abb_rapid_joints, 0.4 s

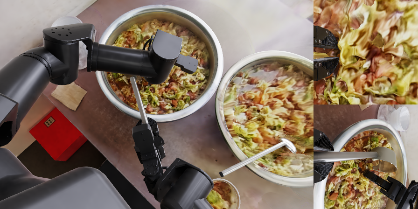R joints -29 -28 79 -126 -50 47 -40, 258 143 204, 45 61 -65, 84 -54 8, 21. L joints -51 33 -76 -81 -20 74 -72, 443 277 114, -8 16 -98, -90 -43 0, 17. Camera 171 10 962, 21 19 -96, 67 -74 0
T_ROB_R: MoveAbsJ [-28.6,-28.1,79.0,-125.8,-50.2,47.2,-40.1], vmax, fine, tool0;
T_ROB_R: g_MoveTo 20.6;
T_ROB_L: MoveAbsJ [-51.4,32.9,-75.9,-81.4,-19.9,73.9,-71.5], vmax, fine, tool0;
T_ROB_L: g_MoveTo 16.8;

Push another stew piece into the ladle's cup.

T_ROB_R: MoveAbsJ [-29.1,-29.7,79.4,-127.2,-49.1,48.2,-41.6], vmax, fine, tool0;
T_ROB_R: g_MoveTo 0.0;
T_ROB_L: MoveAbsJ [-52.4,31.0,-72.3,-86.7,-20.0,78.0,-70.6], vmax, fine, tool0;
T_ROB_L: g_MoveTo 17.3;
